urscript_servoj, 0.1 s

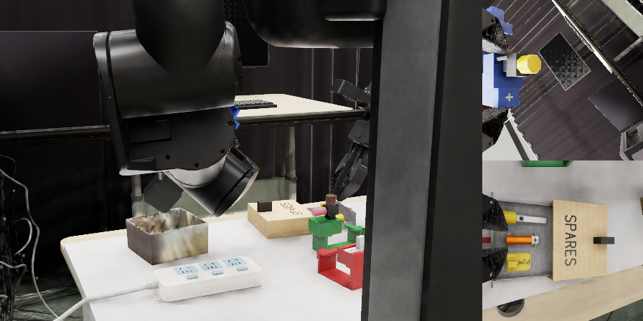R joints -29 -45 47 -62 -1 -2 58, 426 -283 59, 6 49 -87, 99 -13 0, 19. L joints 19 3 -18 -91 132 19 -26, 431 38 256, 96 -23 14, 9 77 63, 60. Camera -599 405 400, 89 -40 -21, -41 -91 0
servoj([-0.5070, -0.7839, 0.8289, -1.0896, -0.0229, -0.0374, 1.0207]) # right
rq_move(203) # right
servoj([0.3296, 0.0472, -0.3216, -1.5891, 2.3054, 0.3372, -0.4484]) # left
rq_move(89) # left

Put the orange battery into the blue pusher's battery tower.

rq_move(201) # right
servoj([0.3213, 0.0535, -0.3345, -1.5809, 2.3120, 0.3391, -0.4599]) # left
rq_move(203) # left
